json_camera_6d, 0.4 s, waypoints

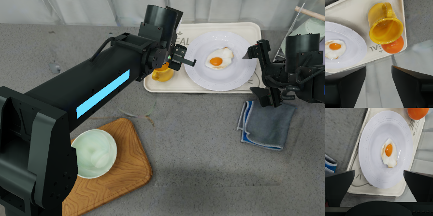R 236 -94 694, -30 -18 94, -33 -90 -28, 85. L 8 -150 680, 17 -24 96, -93 -37 7, 38. Camera 734, -11 -40 -91
{"right": {"position": [0.236, -0.094, 0.694], "rotation": [-0.894, 0.394, -0.211, -0.331, -0.901, -0.279], "gripper": 0.085}, "left": {"position": [0.008, -0.150, 0.680], "rotation": [-0.334, 0.899, 0.283, -0.927, -0.367, 0.073], "gripper": 0.038}}

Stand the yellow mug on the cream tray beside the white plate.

{"done": true}
